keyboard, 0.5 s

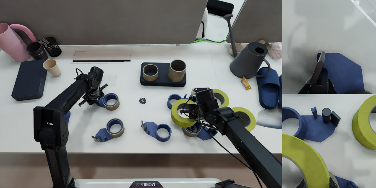R 234 720 344, 2 85 52, 100 -2 -2, 26. L -264 807 456, -21 95 21, 72 0 69, 19. Camera 849, -2 86 51, 100 2 0

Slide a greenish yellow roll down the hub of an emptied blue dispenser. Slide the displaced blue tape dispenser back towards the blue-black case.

R> a43 f14 w4 e3 l1 x15 L> d1 w2 x12
